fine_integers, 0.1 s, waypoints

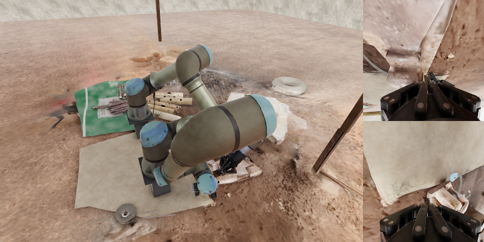R 263 -330 -151, 40 42 -82, 11 86 50, 0. L 314 -305 -107, -67 -3 -74, -1 -100 4, 0. Camera -105 -828 732, 29 74 -60, 93 -36 0
26251,-33017,-15132,3016,26738,6861,0,31438,-30515,-10750,28986,-374,-11092,31

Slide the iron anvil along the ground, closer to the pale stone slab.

26229,-33330,-15118,3081,26735,6933,0,31464,-30783,-10745,29013,-358,-11124,17
